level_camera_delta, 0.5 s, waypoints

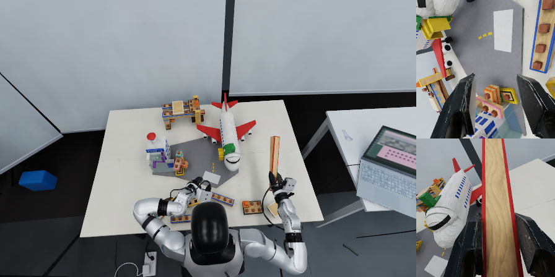R 284 955 388, -13 12 98, 91 42 7, 31. L -64 994 363, 30 73 61, -31 69 -66, 42. Camera 1153, -2 85 52, 100 2 0

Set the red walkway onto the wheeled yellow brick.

R419475502501454503488 L500496504504500500499
